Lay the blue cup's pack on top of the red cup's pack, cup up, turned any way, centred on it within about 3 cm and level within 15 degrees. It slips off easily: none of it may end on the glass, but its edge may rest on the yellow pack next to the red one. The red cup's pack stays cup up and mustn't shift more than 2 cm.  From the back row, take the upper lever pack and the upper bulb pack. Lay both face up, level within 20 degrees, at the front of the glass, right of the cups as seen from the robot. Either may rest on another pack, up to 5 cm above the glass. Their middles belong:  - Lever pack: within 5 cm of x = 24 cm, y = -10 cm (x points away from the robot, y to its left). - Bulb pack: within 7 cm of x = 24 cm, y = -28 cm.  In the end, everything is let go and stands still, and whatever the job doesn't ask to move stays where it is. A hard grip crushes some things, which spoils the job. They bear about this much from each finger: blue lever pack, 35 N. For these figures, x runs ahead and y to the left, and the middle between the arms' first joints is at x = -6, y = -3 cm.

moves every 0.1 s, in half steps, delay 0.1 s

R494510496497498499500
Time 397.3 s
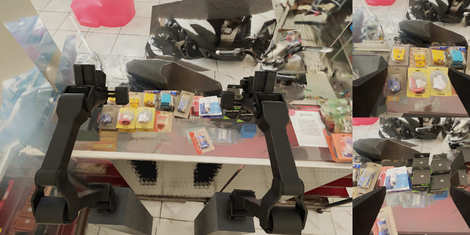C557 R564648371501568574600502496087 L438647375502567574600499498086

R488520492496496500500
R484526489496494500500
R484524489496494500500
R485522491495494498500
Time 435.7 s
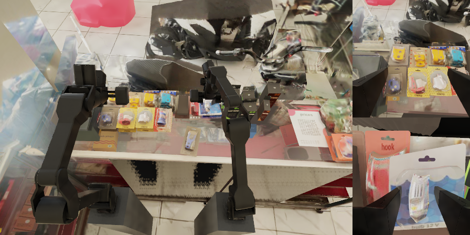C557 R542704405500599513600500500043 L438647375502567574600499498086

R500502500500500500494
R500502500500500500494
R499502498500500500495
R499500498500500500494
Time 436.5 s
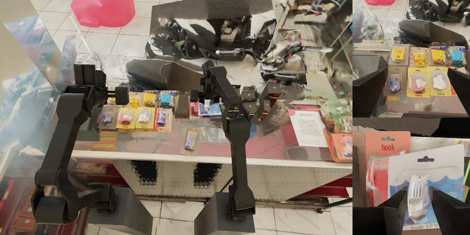C557 R542705405500599514600500500028 L438647375502567574600499498086

R500500500500500500495
R494476492500500500507
R488456483
R489462479
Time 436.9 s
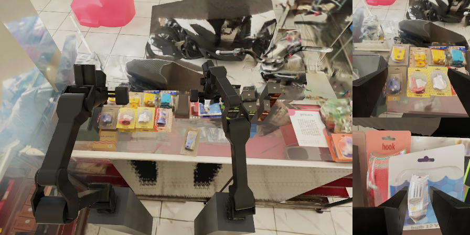C557 R541703404500599513600500500027 L438647375502567574600499498086

R494480472
R496496471
R499494472
R499492472
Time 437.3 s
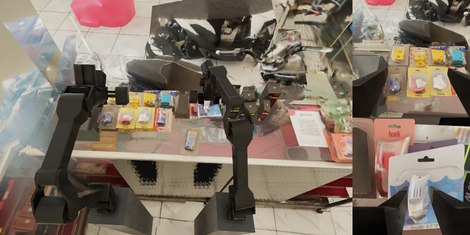C557 R540699398500599512600500501027 L438647375502567574600499498086

R499492472
R499494478
R499494478
R500496476
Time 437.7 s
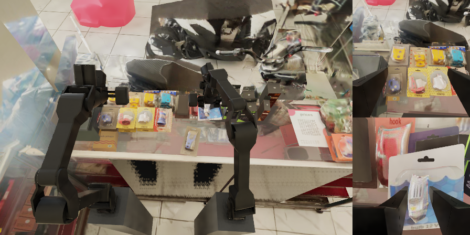C557 R540698393500599513600500501027 L438647375502567574600499498086

R499498472
R501500471
R501496471
R501496471
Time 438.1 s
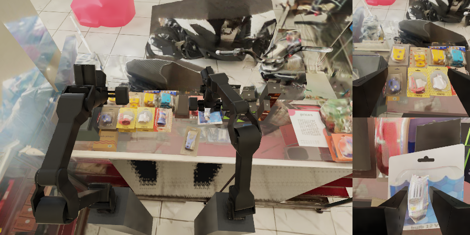C557 R540698387500599513600500501027 L438647375502567574600499498086

R501498471
R501498482
R504500485
R511500480
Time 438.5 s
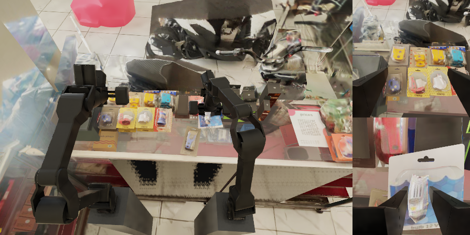C557 R540698382500599513600500501027 L438647375502567574600499498086

R513502475
R513502475
R511504476
R511502476
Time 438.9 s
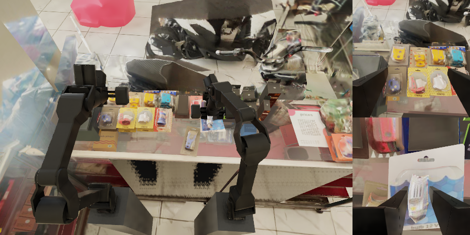C557 R542699377500599513600500500027 L438647375502567574600499498086

R513502475
R517504478
R520506481
R521504482
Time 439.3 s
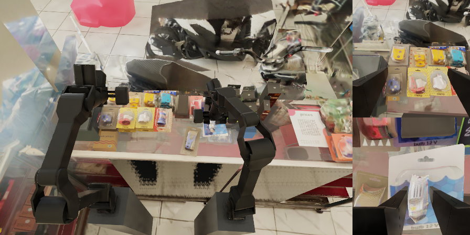C557 R545700372501599513600499500027 L438647375502567574600499498086

R521506482
R521506482
R522506484
R522506484
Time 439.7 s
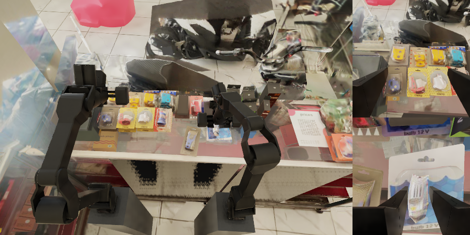C557 R549702368500599513600500500027 L438647375502567574600499498086

R513502490
R513502490
R516504487
R520506485
